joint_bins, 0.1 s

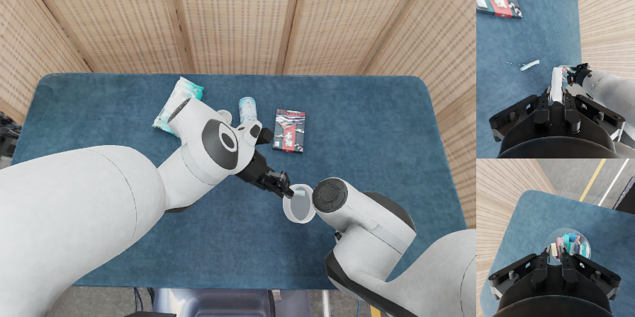R joints -55 5 48 -156 -66 140 158, 350 -365 64, -4 -54 -84, -50 74 -45, 19. L joints -20 14 -8 -128 -65 126 -4, 416 -130 161, -26 -71 -65, -22 -61 76, 21. Camera 217 -28 848, 38 2 -93, 7 -100 1

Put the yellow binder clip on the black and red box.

128 128 128 128 127 128 128 57 128 128 128 128 128 128 128 0
